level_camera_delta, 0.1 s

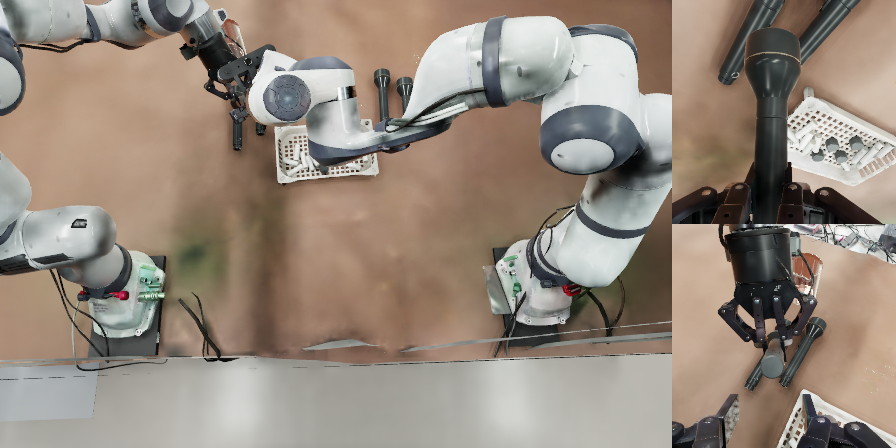R -189 829 559, -32 80 51, 85 0 52, 54. L -245 936 642, 37 83 -41, 79 -5 61, 22. Camera 1112, -1 95 31, 100 1 0

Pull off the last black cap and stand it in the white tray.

R484509504504499502499 L494499489499508507479
